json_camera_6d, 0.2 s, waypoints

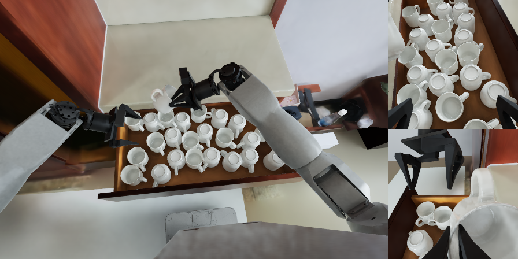R -74 -89 647, -91 34 25, -18 -85 50, 9. L -195 3 654, 77 21 60, -5 96 -27, 88. Base. Head -6 66. Camera 897, 0 -40 -92
{"right": {"position": [-0.074, -0.089, 0.647], "rotation": [-0.384, -0.403, -0.831, -0.179, -0.850, 0.495], "gripper": 0.009}, "left": {"position": [-0.195, 0.003, 0.654], "rotation": [0.637, -0.176, -0.750, -0.053, 0.961, -0.271], "gripper": 0.088}, "base": [0.000, 0.000, 0.000], "head": [-0.099, 1.153]}

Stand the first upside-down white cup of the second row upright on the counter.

{"right": {"position": [-0.082, -0.105, 0.650], "rotation": [-0.482, -0.330, -0.812, -0.204, -0.858, 0.471], "gripper": 0.000}, "left": {"position": [-0.184, 0.000, 0.665], "rotation": [0.712, -0.107, -0.694, -0.111, 0.958, -0.263], "gripper": 0.090}, "base": [0.000, 0.000, 0.000], "head": [-0.099, 1.156]}
